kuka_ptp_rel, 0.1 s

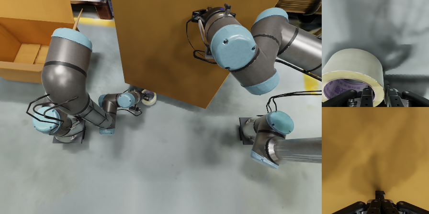R joints 154 -100 95 -118 -145 50, 285 -141 665, 88 -6 -48, 6 100 -1, 0. L joints 0 -56 143 -189 -60 -68, 265 134 36, 50 -18 -84, 33 94 -1, 20. Camera -196 19 1079, 33 -1 -94, 1 -100 1

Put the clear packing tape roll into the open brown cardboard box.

R: GRIP(0.0)
L: PTP_REL {A1 -0.76, A2 -0.91, A3 0.62, A4 0.79, A5 0.10, A6 -0.84}
L: GRIP(0.0)
